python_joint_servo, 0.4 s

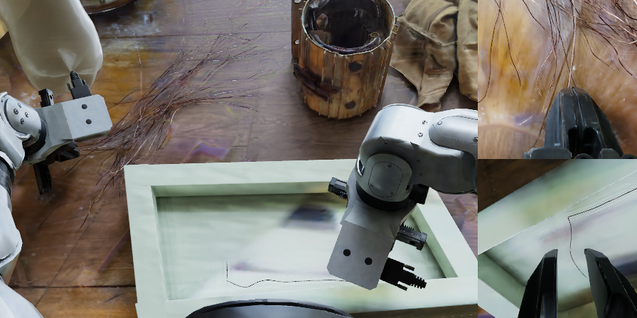R joints -108 -58 103 -10 19 -13 66, 225 -85 91, -16 5 -99, 37 93 -2, 21. L joints -83 58 -109 59 -49 -6 -53, 375 278 28, 30 -14 -94, -92 -31 -24, 0. Camera -3 -1 712, 47 8 -88, 4 -100 -6
right.servo_j([-1.877, -1.004, 1.806, -0.174, 0.336, -0.221, 1.151])
right.gripper.move(0.021)
left.servo_j([-1.445, 1.011, -1.909, 1.032, -0.850, -0.112, -0.918])
left.gripper.move(0.000)

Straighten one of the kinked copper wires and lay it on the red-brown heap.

right.servo_j([-1.846, -1.003, 1.769, -0.188, 0.319, -0.225, 1.163])
right.gripper.move(0.022)
left.servo_j([-1.446, 1.017, -1.908, 1.029, -0.854, -0.110, -0.912])
